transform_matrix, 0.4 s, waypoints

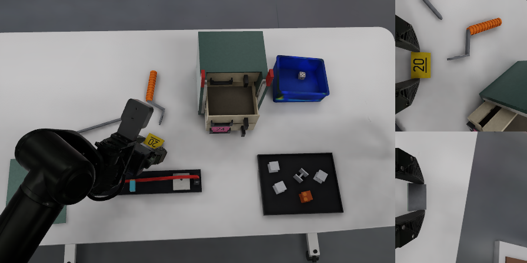R 486 -534 55, 46 -28 -84, -88 -31 -37, 43. L 487 89 11, 48 -27 -84, -49 -87 0, 43. Camera 174 11 858, 38 -4 -92, -2 -100 4
right matrix: 0.157 -0.876 0.456 0.486 -0.907 -0.311 -0.284 -0.534 0.391 -0.369 -0.843 0.055; gripper: 0.043
left matrix: 0.732 -0.486 0.477 0.487 -0.406 -0.874 -0.267 0.089 0.547 0.001 -0.837 0.011; gripper: 0.043

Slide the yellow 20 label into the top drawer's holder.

right matrix: 0.030 -0.904 0.426 0.479 -0.990 -0.085 -0.111 -0.525 0.136 -0.418 -0.898 0.053; gripper: 0.032
left matrix: 0.723 -0.487 0.490 0.492 -0.407 -0.874 -0.267 0.091 0.558 -0.006 -0.830 0.064; gripper: 0.033
